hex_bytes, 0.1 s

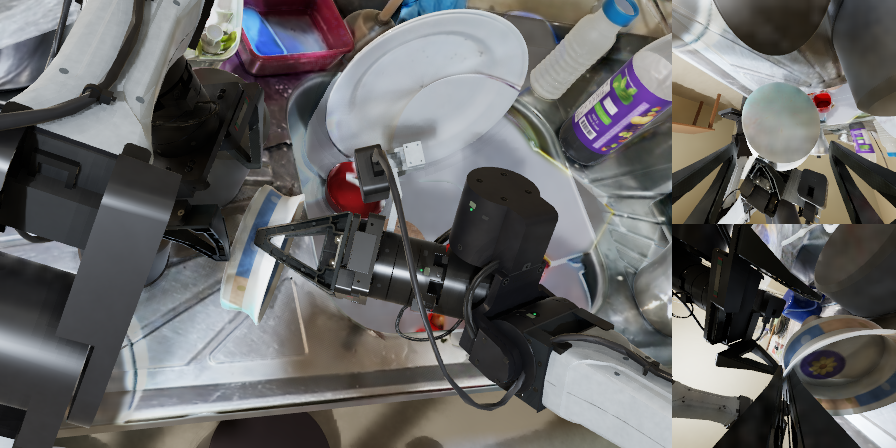R 175 540 316, -92 33 23, 39 85 35, 6. L 139 547 347, 66 74 -16, 23 0 97, 98. Camera 695, 34 79 50, 92 -40 0

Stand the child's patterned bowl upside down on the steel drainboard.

800800800800800800FFF8008008007F6802811009
